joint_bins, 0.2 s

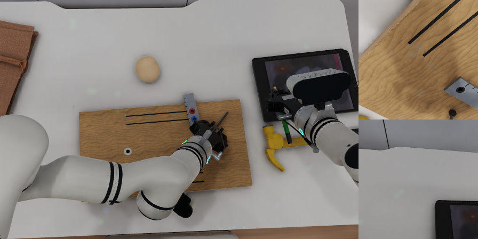R joints 52 65 -2 106 -5 -43 -58, 405 -242 107, 62 10 -78, 17 -98 1, 9. L joints -72 -117 166 77 -16 -50 96, 338 -106 56, 47 -40 -79, 65 76 1, 19. Camera 150 13 853, 26 -4 -97, -3 -100 4

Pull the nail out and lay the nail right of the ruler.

138 152 129 129 141 103 124 0 152 158 127 174 139 117 133 204
